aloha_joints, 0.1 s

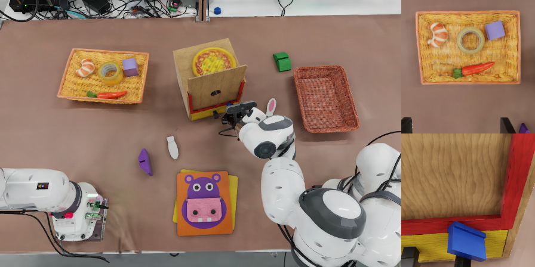R joints -54 -66 114 -146 -19 207 96, 374 -109 61, 72 21 -66, 26 -97 -3, 0. L joints -1 -7 -4 -92 0 87 2, 513 497 522, 2 1 -100, -11 -99 -1, 84. Camera -98 23 1034, 35 0 -94, -1 -100 -1
[-0.026, -0.118, -0.063, -1.604, 0.003, 1.517, 0.039, 0.99, -0.939, -1.157, 1.983, -2.557, -0.329, 3.605, 1.684, 0.00]

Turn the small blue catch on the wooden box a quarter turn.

[-0.026, -0.118, -0.063, -1.604, 0.003, 1.517, 0.039, 0.99, -0.927, -1.166, 1.952, -2.591, -0.330, 3.629, 1.653, 0.01]
